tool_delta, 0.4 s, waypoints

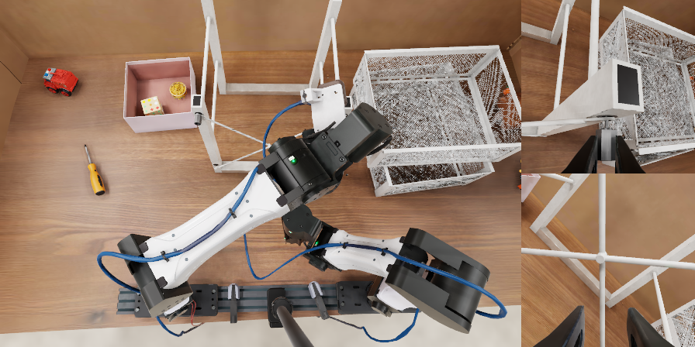R 53 712 288, -16 8 98, 69 -71 16, 28. L 159 551 292, 36 61 70, 87 -49 -2, 12. Camera 893, 0 94 34, 100 0 0

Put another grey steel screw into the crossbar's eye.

R500500500500500500501 L500500501499500500522
